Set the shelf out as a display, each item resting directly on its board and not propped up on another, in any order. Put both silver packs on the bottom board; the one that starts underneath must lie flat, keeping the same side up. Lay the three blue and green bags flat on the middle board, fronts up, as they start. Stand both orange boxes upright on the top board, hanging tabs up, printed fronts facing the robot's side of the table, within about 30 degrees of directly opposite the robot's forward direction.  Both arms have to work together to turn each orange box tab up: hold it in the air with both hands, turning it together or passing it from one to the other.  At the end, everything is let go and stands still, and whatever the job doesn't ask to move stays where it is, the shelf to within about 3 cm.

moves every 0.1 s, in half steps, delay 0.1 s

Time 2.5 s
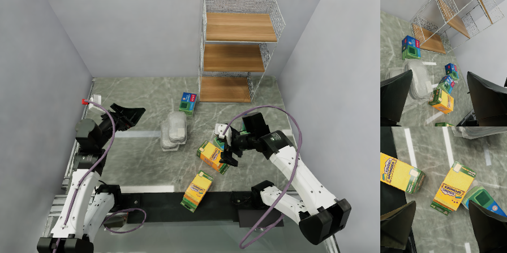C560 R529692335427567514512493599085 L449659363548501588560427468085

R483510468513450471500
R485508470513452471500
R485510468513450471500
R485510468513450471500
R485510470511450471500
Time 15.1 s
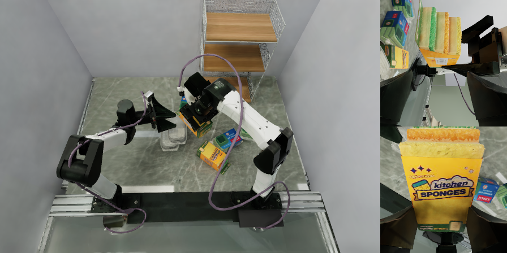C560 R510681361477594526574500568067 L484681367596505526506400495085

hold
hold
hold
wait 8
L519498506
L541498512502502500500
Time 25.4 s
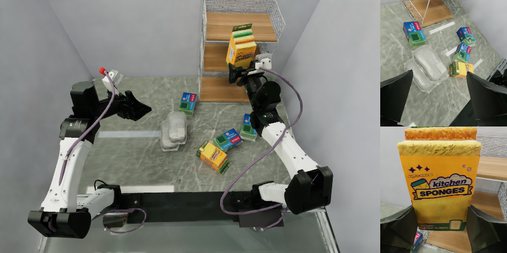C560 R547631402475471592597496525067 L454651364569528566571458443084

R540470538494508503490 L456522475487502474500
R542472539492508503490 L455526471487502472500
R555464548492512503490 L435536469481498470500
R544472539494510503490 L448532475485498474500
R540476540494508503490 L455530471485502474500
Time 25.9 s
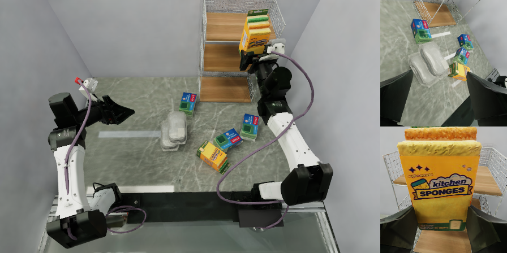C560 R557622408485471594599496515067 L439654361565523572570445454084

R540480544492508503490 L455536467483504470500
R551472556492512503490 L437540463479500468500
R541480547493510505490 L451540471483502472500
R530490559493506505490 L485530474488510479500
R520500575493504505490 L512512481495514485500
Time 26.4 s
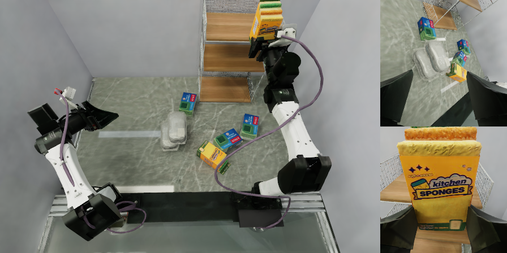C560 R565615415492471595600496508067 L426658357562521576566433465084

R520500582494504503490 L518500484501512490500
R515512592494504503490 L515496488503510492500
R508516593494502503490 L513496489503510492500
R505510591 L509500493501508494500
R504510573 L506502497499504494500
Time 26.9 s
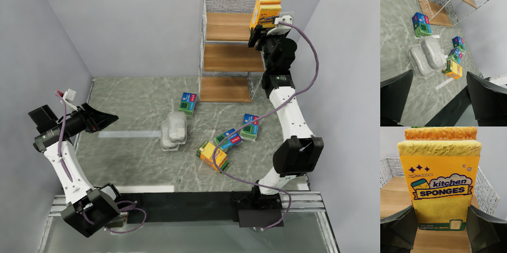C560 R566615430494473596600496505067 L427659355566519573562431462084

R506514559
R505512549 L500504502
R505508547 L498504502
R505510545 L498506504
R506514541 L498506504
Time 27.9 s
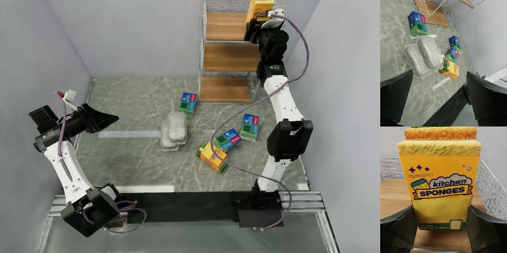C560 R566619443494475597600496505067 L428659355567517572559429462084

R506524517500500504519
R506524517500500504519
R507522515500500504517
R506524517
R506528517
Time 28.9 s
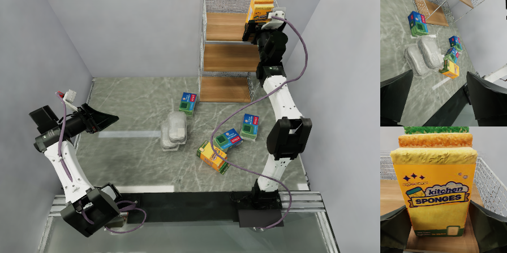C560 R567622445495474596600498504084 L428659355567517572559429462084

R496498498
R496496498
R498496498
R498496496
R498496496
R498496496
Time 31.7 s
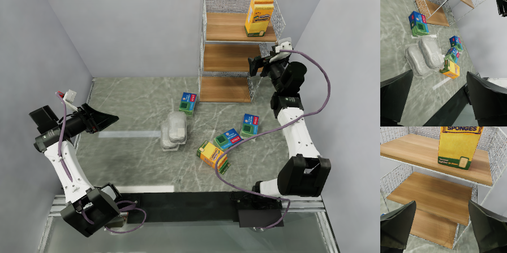C560 R567635412469489594594482529084 L428659355567517572559429462084

R467586454478452458500
R469590453478452458500
R471592451478452458500
R473590449478452458500
R473584447480450460500
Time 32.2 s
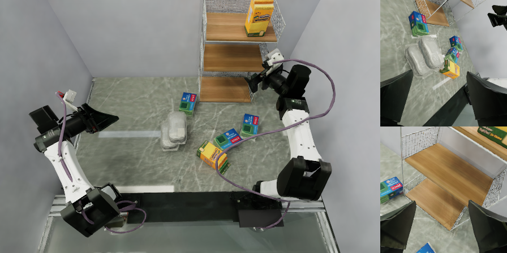C560 R563650404446511583577468555084 L428659355567517572559429462084

R475578447482450460500
R477578451482450460500
R477588451478450460500
R477594449476450461500
R478596445474450461500
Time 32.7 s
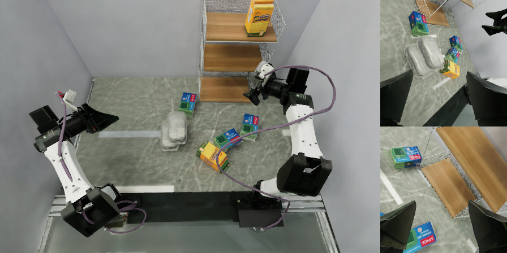C560 R561661396432533565552460575084 L428659355567517572559429462084

R476594441474448463500
R476590437474448463500
R474590437476448463500
R475590435476450463500
R481588436476450461500
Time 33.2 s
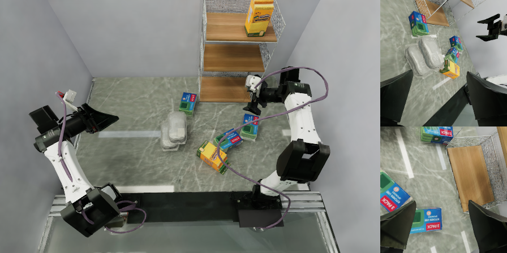C560 R558676388428556540522463590084 L428659355567517572559429462084

R484586438474450461500
R486584440474452459500
R488584438474452461500
R488582438474452461500
R492582439474452461500
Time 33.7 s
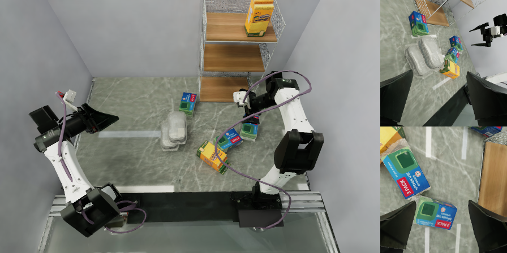C560 R555690380435575514489473596084 L428659355567517572559429462084

R494592439472452461500
R496594441472456461500
R499580448473466469500
R504574458476474475500
R507566469480480482500
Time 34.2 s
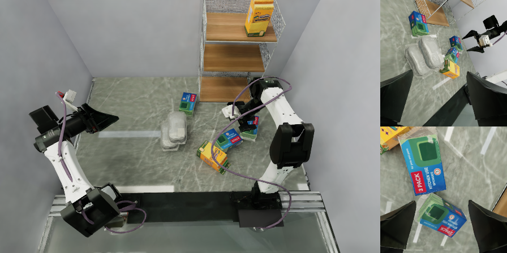C560 R553703374451587494463486592084 L428659355567517572559429462084

R507566471481482486500
R502562476483482488500
R498554480485484490500
R498546482487486491500
R498542482489486493500
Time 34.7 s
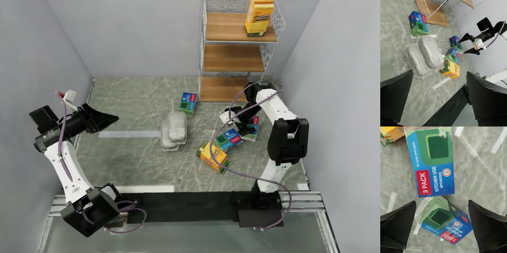C560 R554711372458590486456494590084 L428659355567517572559429462084

R498540480489488493500
R498540480487488493500
R498540480487488493500
R496534479486488495500
R498528478486490497500
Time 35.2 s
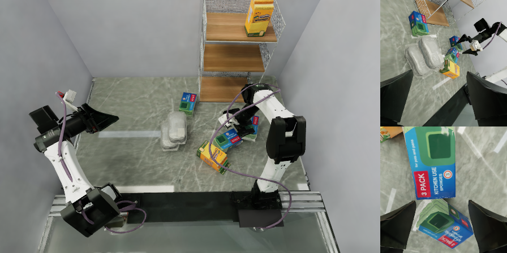C560 R554714372462591484454496588084 L428659355567517572559429462084

R498522478488492497500
R496520477488492499500
R496520477488492499500
R497520476488492499500
R498518478488494499500
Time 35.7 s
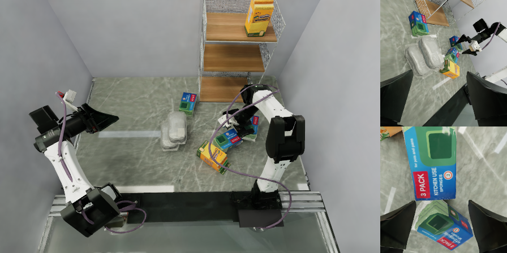C560 R554716372462591483452496588084 L428659355567517572559429462084

R498512482490496497500
R501504488492498497500
R501498490
R501498492
R500496498
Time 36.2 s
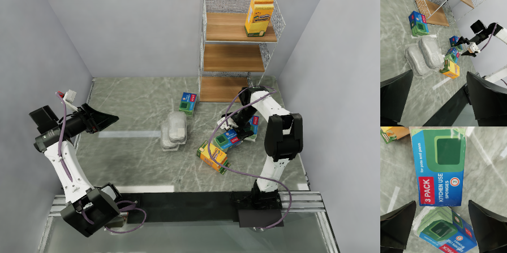C560 R554718369464591478450501586084 L428659355567517572559429462084

R500496502
R500496504
R500496504
R499496506
R499496506
R499496506
R499496506
R500498504
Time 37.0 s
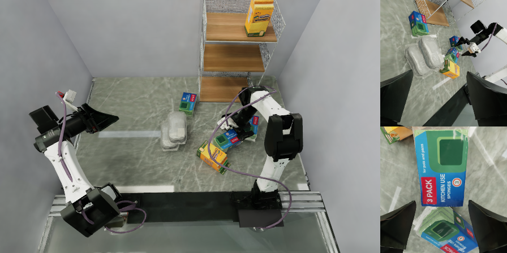C560 R554718369464590477450502586084 L428659355567517572559429462084

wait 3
R502516504
R503534506
R503550508
R503560506
R504550502
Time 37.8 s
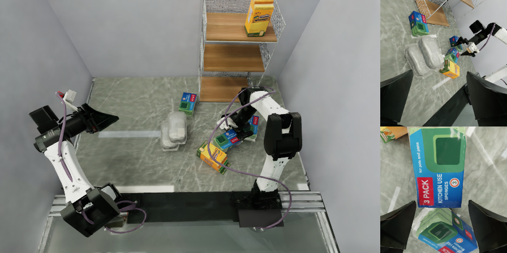C560 R554721370464590477450502586084 L428659355567517572559429462084

R504546502
R504540504
R504542500
R504540500
R504538498
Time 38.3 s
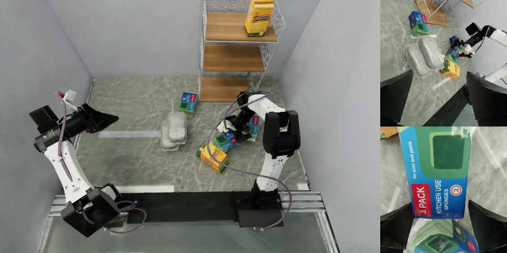C560 R554727370464590477450502586084 L428659355567517572559429462084

R504530498
R504522498
R504516498
R504514496502502500466
R504514496500502500466
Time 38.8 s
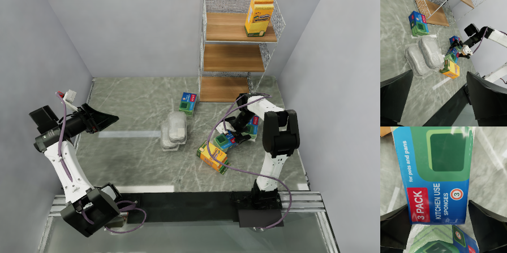C560 R554729370464591478450501586080 L428659355567517572559429462084

R504514496500502500475
R504512496500502502486
R502510496500500502486
R500506496500500500486
R501498492
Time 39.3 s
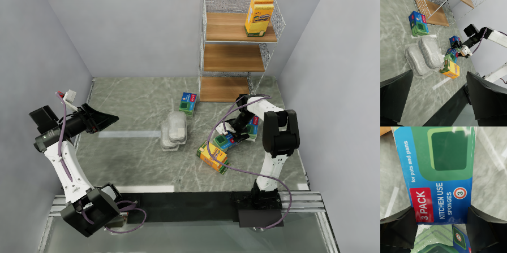C560 R554730370464591478450501586066 L428659355567517572559429462084

R501488488
R501490488
R501490488
R501490490
R501490492
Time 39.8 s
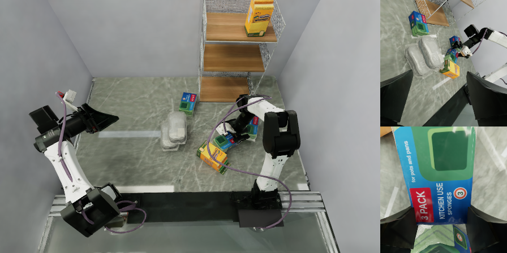C560 R554730370464591479450500586065 L428659355567517572559429462084

R501490492
R501490492
R501490492
R501490494
R501492494
R500492496
R500494498
R500494500
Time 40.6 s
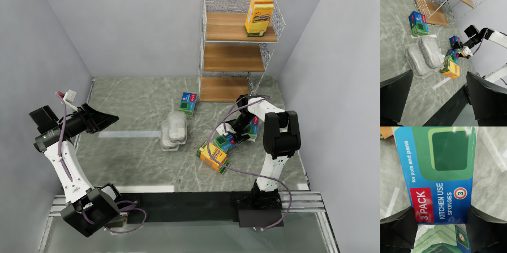C560 R554730369464591478450501586065 L428659355567517572559429462084

R500496502
R500496504
R500498504
R500498504
R500498504
R500498504
R500500504
R500500504
R500500504
R489496511500516500490
R478492516500532500490
R469490523502546502490
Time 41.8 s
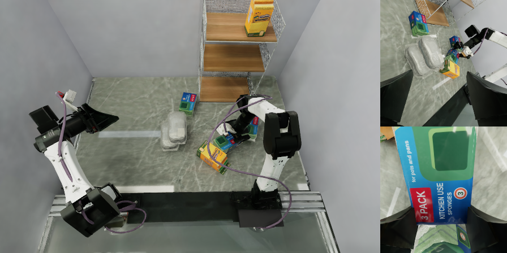C560 R554729368464591478452502588065 L428659355567517572559429462084

R461486530504556502490
R453488531504560504490
R449494529501562506490
R447500527501562508490
R445502528501564508490
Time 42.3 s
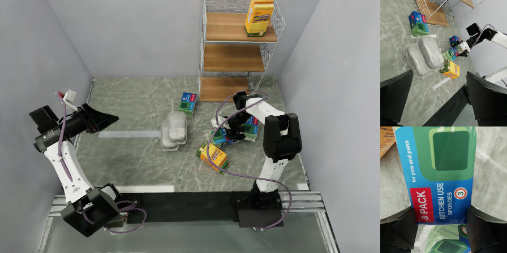C560 R550727371462592489479503598065 L428659355567517572559429462084

R442500532503564508490
R440498534503564508490
R442500536505564507490
R444500538506564505490
R446500541506564503490
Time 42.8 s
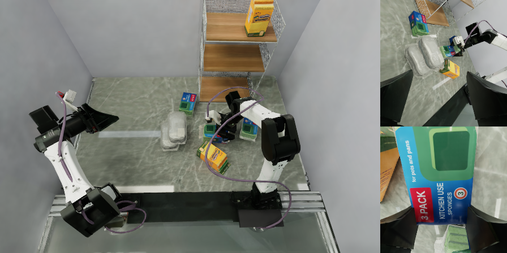C560 R541727373460592501513504599065 L428659355567517572559429462084

R449498541508562503490
R460500538508550503490
R468504537510544503490
R472508535508536503490
R472512533508532503490
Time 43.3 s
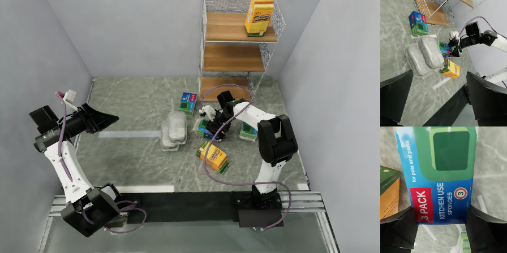C560 R535727376464592512540504591065 L428659355567517572559429462084

R475512530508524503490
R481512526508518503521
R485514525508512503521
R488514523506508503518
R488514519506506503500
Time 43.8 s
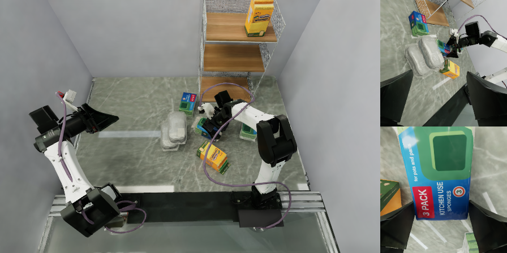C560 R533727378465592518550502586084 L428659355567517572559429462084

R490514519506504503500
R490514515
R493514511
R495510508509500513500
R495502506517498528500
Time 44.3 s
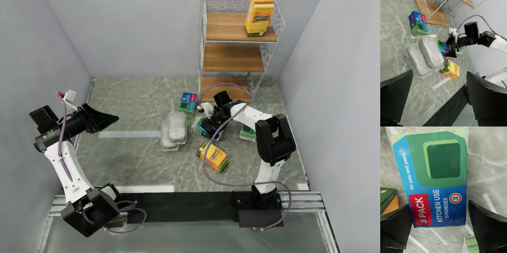C560 R531729380465591521552501585085 L428659355567517572559429462084

R496494504524498539500
R491470513531498549500
R483448530540498556500
R479450530540496558500
R475452528542494559500
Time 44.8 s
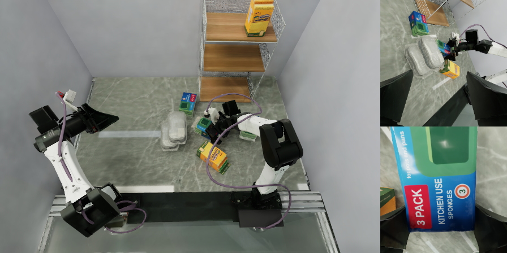C560 R533734377450582529553503585085 L428659355567517572559429462084

R475450530542492559500
R475450528544492559500
R477450526542492559500
R478454522542492559500
R480456522542492557500
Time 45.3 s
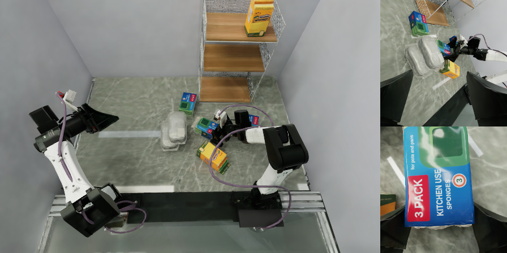C560 R532733378429557542553504584085 L428659355567517572559429462084

R482460522542492557500
R484464518543492555500
R488464515532492542500
R491464509523494527500
R496466504512496515500
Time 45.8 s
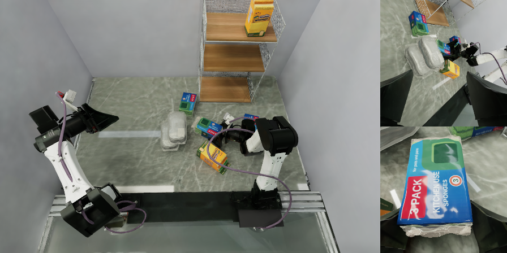C560 R529732380417525549552503586085 L428659355567517572559429462084

R498468504511496509500
R500476504508496505500
R502484502506496503500
R502488502
R502490504
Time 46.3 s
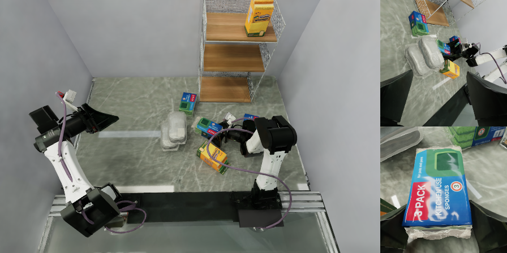C560 R529729380415520549550502586085 L428659355567517572559429462084

R502492504
R500492504
R501492506
R501494506
R499494506
R499494506
R500494504
R500496504
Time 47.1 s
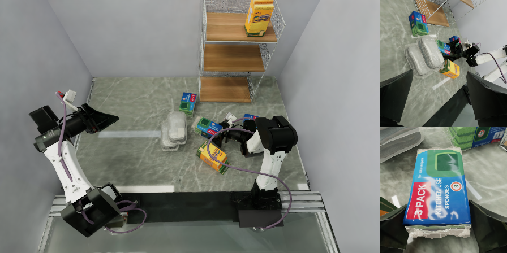C560 R529729380415519549550502587085 L428659355567517572559429462084

R500498504
hold
hold
hold
hold
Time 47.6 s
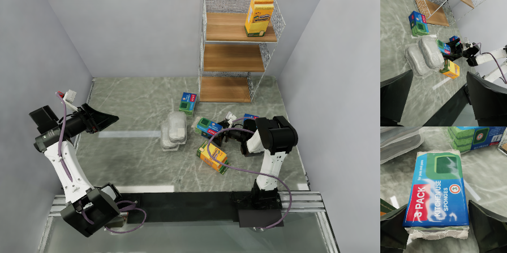C560 R529728381415518549550501587085 L428659355567517572559429462084

hold
R505504490
R510506483
R510506483
R508506483
R504504484500500500466
R502502484500498500466
R501502486500498500475
R501502486500498500486
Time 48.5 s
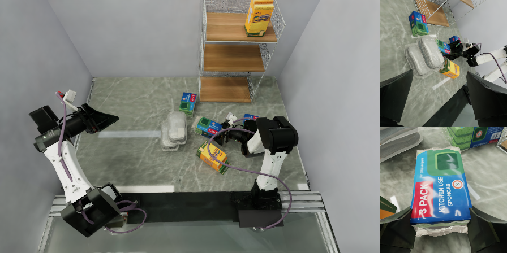C560 R530728380415519549550501586066 L428659355567517572559429462084

R501502488500498500486
R501502490500498500485
R501472494
R500442496
R500444500
